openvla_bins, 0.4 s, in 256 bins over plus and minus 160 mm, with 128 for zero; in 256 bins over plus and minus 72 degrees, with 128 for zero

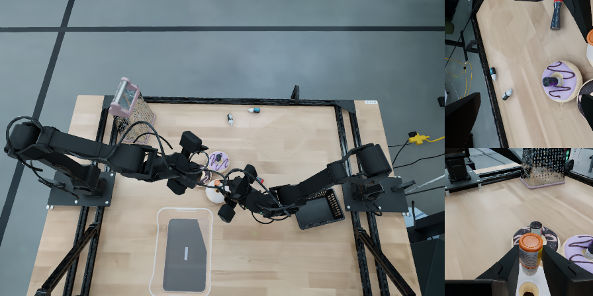R -9 119 971, -81 -31 50, 51 -78 36, 18. L -66 35 910, 64 -12 76, -33 85 42, 79. Camera 1034, 0 -41 -91

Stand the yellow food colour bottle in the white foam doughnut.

128 133 141 128 128 128 10 128 128 128 128 128 128 255
